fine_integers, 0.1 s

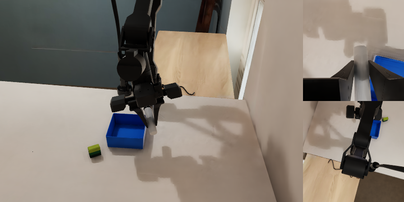R 223 34 88, 28 24 -93, 23 -96 -18, 17. Camera 823 89 581, -82 -7 -57, -9 100 0
22286,3435,8836,-28772,-3018,-4501,1709

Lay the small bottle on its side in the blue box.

21799,-2287,8458,-29587,-962,-7007,0
